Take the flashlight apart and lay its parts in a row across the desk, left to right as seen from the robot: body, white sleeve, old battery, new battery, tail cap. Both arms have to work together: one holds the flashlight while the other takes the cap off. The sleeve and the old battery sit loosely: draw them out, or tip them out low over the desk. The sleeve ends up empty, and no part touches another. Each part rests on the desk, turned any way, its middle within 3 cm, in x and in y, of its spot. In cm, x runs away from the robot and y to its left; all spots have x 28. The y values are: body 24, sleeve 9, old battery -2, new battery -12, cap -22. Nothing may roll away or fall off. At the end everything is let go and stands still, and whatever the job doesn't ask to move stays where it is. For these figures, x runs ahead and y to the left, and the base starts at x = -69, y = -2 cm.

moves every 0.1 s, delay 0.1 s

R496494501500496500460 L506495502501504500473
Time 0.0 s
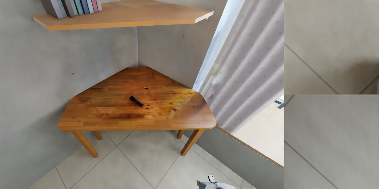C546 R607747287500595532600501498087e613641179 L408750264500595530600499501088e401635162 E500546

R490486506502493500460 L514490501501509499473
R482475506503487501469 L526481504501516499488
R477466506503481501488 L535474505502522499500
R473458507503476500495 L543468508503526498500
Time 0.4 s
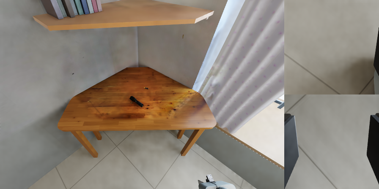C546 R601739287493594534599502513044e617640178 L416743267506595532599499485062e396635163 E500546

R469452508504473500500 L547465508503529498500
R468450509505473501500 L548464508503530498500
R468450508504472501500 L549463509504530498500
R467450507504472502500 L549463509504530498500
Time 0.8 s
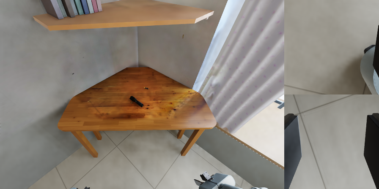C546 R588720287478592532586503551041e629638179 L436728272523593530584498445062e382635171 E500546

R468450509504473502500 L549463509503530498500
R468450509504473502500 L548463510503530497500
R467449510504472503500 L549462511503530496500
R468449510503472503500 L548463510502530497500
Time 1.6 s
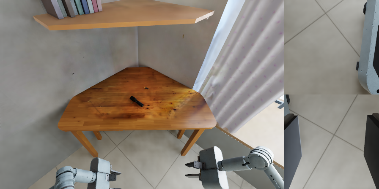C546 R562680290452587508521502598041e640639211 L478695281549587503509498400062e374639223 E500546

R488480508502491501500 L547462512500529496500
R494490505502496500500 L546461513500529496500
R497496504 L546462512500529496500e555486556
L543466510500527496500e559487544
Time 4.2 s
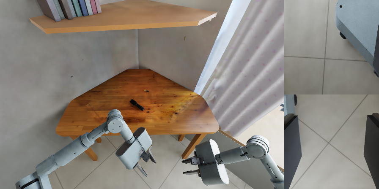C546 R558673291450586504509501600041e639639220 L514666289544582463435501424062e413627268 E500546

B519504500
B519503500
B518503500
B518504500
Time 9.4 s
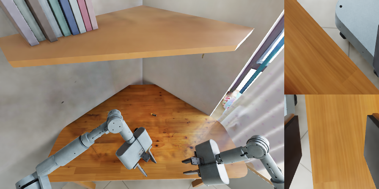C546 R558673292450586504509501600041e639639220 L514666289544582463435501424062e413627268 E500546

B518503500
B519503500
B519504500
B519504500
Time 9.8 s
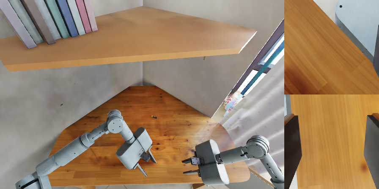C546 R558673292450586504509501600041e639639220 L514666289544582463435501424062e413627268 E500546

B519504500
B519504500
B519504500
B519504500
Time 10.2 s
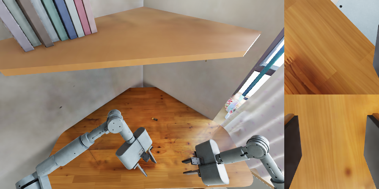C546 R558673292450586504509501600041e639639220 L514666289544582463435501424062e413627268 E500546

B519504500
B519504500
B519504500
B519504500
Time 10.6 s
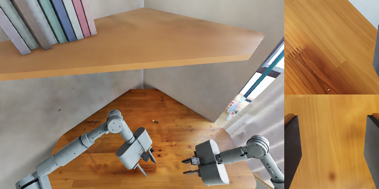C546 R558673292450586504509501600041e639639220 L514666289544582463435501424062e413627268 E500546

B519504500
B518504500
B518504500
B518504500
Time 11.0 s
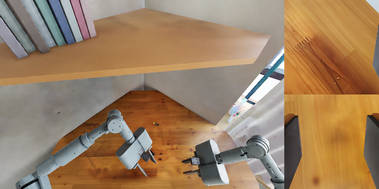C546 R558673292450586504509501600041e639639220 L514666289544582463435501424062e413627268 E500546

B519504500
B519504500
B519504500
B519504500
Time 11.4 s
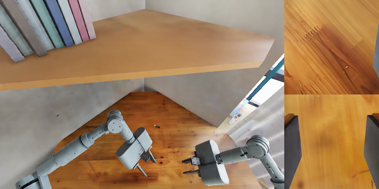C546 R558673292450586504509501600041e639639220 L514666289544582463435501424062e413627268 E500546

B519503500
B519503500
B519503500
B519504500
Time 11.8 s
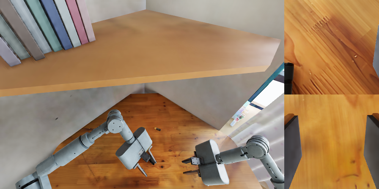C546 R558673292450586504509501600041e639639220 L514666289544582463435501424062e413627268 E500546

B519504500
B519504500
B519504500
B519504500
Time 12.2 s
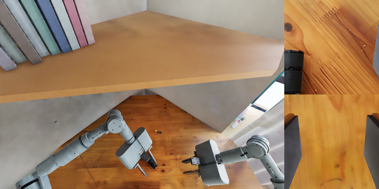C546 R558673292450586504509501600041e639639220 L514666289544582463435501424062e413627268 E500546

B518504500
B518504500
B518504500
B519504500
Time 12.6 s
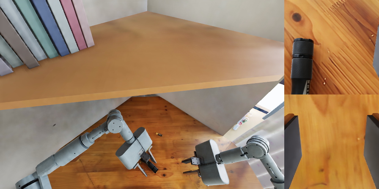C546 R558673292450586504509501600041e639639220 L514666289544582463435501424062e413627268 E500546

B519504500
B519504500
B519504500
B519504500
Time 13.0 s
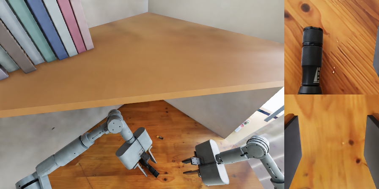C546 R558673292450586504509501600041e639639220 L514666289544582463435501424062e413627268 E500546

B519504500
B519504500
B519504500
B519504500
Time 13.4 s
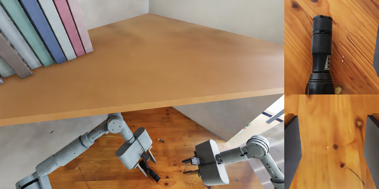C546 R558673292450586504509501600041e639639220 L514666289544582463435501424062e413627268 E500546

B519504500
B519503500
B514503500
B509502500
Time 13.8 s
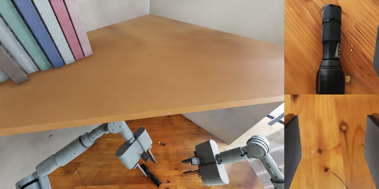C546 R558673292450586504509501600041e639639220 L514666289544582463435501424062e413627268 E500546

hold
hold
hold
E500614
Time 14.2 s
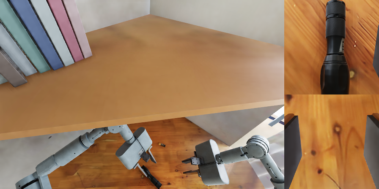C546 R558673292450586504509501600041e639639220 L514666289544582463435501424062e413627268 E500549

E500614
E500569
E500517
hold
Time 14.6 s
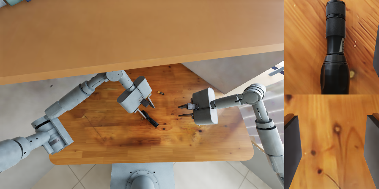C568 R558668290450586504509501600041e639633218 L514660288544582463435501424062e413622266 E500569

hold
L503510495
L506520491
L510536483
L513548478499501501500e514517473
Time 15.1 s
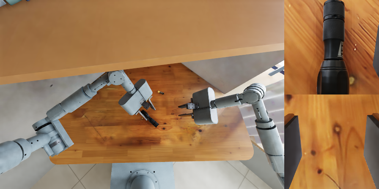C569 R558668290450586504509501600041e639633218 L516667285544582463435501424062e414624264 E500569

L508542484e514514477
L504532492
L501524498
L500519498
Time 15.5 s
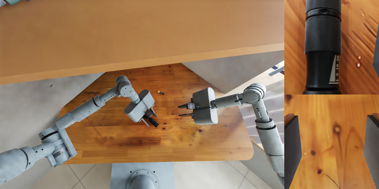C569 R558668290450586504509501600041e639633218 L519683280543582462434500425062e417629256 E500569

L499510499
L499502500
hold
hold
